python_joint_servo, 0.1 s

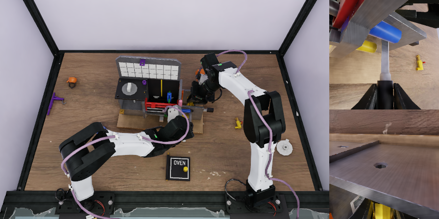R joints 18 119 95 -54 -24 27, 395 -95 89, 5 43 -90, -10 -89 -44, 19. L joints -60 103 53 15 -15 -65, 278 -78 90, 63 -54 -56, -5 -75 66, 17. Camera -178 25 979, 51 -1 -86, 0 -100 1
right.servo_j([0.309, 2.078, 1.651, -0.941, -0.418, 0.471])
right.gripper.move(0.019)
left.servo_j([-1.052, 1.805, 0.924, 0.254, -0.266, -1.129])
left.gripper.move(0.017)

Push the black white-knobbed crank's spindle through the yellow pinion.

right.servo_j([0.306, 2.072, 1.653, -0.933, -0.407, 0.475])
right.gripper.move(0.017)
left.servo_j([-1.052, 1.806, 0.925, 0.256, -0.270, -1.130])
left.gripper.move(0.000)
